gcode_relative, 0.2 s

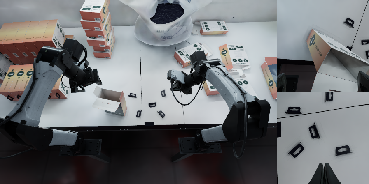R 251 -177 164, 7 60 -80, 99 -14 -2, 3. L 227 213 251, 12 -24 -96, 24 -93 26, 85. Camera -145 -9 851, 49 1 -87, -2 -100 -2

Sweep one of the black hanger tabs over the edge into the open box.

T1 G91 G1 X0.0 Y0.0 Z0.0 A0.0 B0.0 C0.0 S2.8
T2 G91 G1 X-7.4 Y-12.5 Z-5.6 A7.4 B-3.4 C-12.4 S84.7
